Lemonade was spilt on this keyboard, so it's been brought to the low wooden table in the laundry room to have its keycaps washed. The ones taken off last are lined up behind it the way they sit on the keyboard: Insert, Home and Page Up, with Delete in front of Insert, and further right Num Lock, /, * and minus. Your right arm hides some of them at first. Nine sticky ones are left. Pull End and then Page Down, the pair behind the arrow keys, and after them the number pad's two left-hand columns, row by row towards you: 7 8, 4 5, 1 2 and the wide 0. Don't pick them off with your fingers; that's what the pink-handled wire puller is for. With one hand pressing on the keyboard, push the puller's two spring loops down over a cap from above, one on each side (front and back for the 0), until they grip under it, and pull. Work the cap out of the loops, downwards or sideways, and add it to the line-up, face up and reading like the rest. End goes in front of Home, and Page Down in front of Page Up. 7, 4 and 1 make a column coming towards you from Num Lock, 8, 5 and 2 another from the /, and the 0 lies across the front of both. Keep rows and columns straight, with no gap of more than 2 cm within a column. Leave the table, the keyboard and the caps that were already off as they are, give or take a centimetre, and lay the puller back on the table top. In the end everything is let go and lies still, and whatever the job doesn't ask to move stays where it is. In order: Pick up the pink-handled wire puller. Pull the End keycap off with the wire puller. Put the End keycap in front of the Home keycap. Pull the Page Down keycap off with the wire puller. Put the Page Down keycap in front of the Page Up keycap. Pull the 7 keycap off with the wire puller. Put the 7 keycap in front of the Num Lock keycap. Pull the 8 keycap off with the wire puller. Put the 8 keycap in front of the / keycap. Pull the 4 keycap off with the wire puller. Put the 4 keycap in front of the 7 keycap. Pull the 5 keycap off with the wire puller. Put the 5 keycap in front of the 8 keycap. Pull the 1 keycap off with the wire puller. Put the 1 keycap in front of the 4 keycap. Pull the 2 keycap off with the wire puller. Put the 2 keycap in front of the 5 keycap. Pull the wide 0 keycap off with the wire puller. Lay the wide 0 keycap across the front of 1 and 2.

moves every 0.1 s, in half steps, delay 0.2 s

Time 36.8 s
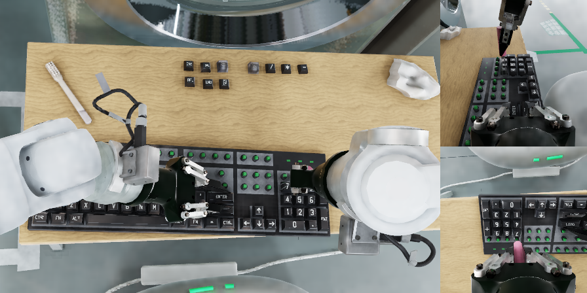C569 R568695301499597526400500499014e648576281 L547705294579561501501499400023e422612250

R491472505 L566468534502502500509
R487472504 L576482536504500500507
R488474503e502498498 L577492530
R492480499e504500499 L566498518
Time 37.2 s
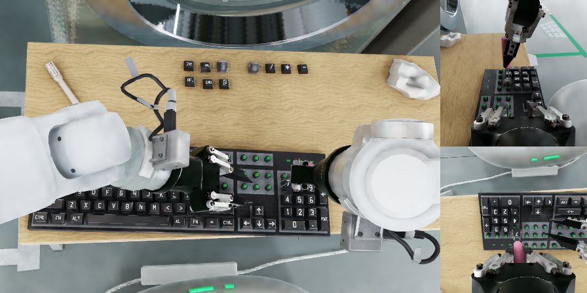C569 R567691302499597525400499499014e648575280 L557700297579562499500498400031e426610258

R494486497 L553498513
R500494498 L527500507
R500496500 L510498503
L499498506
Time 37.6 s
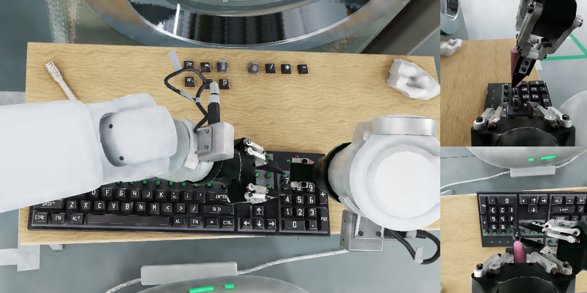C569 R566688301499597526400499499014e648575279 L569700300578562499500499400032e434610268

L500498504
L500498504
L500498504
L500498504
L500498504
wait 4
L500500500500500500477
L500500500500500500477
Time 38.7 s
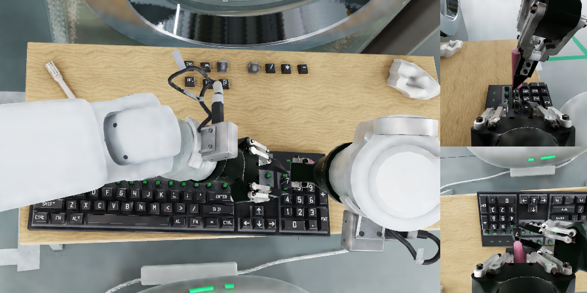C569 R566688301499597526400499499014e648574279 L569700300579562500500499400032e435610269

L500502500500500500483
L500502500500502500493
R500494500 L500506500500500500493
R500488500 L500510500500500500493
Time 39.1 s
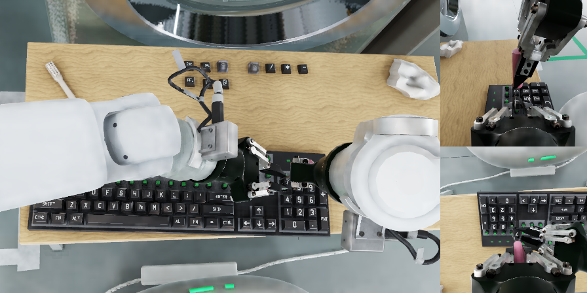C569 R566688301499597526400499499014e649574279 L569700300579562500500499400016e435610269

R500480500 L500514498
R498474504 L496520498
R504480502 L485514510
R510488501 L473506521
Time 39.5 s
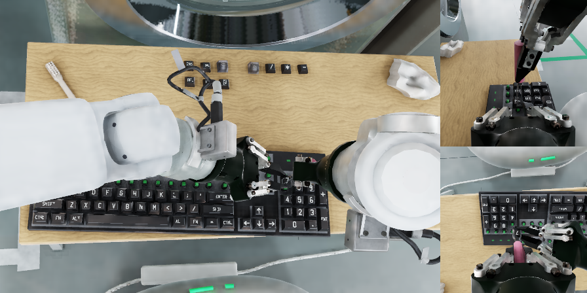C569 R566685301499597526400500499014e649574278 L569701301579562500500499400016e435611269

R520500500 L463502558500496500490
R526510499e521498480 L459498586
R526518499e518500484 L468500611500496500490
R524522499 L481500623502496500490
